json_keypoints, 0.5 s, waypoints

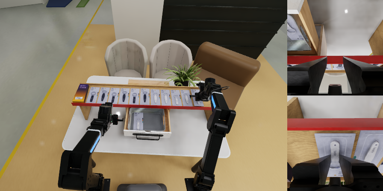R 540 -388 249, 40 -2 -92, 5 100 0, 18. L 368 228 279, 64 -3 -77, 5 100 1, 31. Camera -116 57 1095, 63 -4 -77, -2 -100 3
{"right": {"points": [492.2, -385.6, 358.8, 539.2, -406.7, 248.8, 541.0, -369.1, 248.8]}, "left": {"points": [292.3, 230.8, 371.4, 369.7, 253.2, 278.9, 367.2, 201.9, 278.7]}}

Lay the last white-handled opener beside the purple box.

{"right": {"points": [491.3, -386.3, 352.2, 537.1, -414.1, 241.7, 539.6, -362.0, 241.9]}, "left": {"points": [292.2, 230.6, 371.4, 369.7, 253.4, 278.9, 367.1, 201.3, 278.6]}}
